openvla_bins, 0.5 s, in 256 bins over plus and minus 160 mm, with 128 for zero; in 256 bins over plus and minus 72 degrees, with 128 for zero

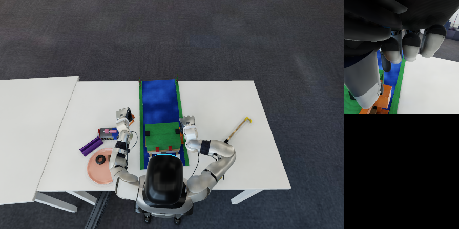R 57 68 1066, -2 50 86, 10 86 -50, 28, tips -12 -78 125, -13 -118 124, -1 -83 78, 13 -85 73, 29 -88 66. L -226 11 1177, 48 13 87, -40 -85 35, 17, tips 22 77 131, 19 106 131, 19 80 82, 32 83 74, 44 86 63. Camera 1119, 2 -51 -86

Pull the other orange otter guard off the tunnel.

128 128 128 128 128 128 94 128 128 128 128 128 128 128 128 128 128 128 128 128 128 128 128 128 128 128 128 128 0 128 128 128 128 128 128 128 128 128 128 128 128 128 128 128
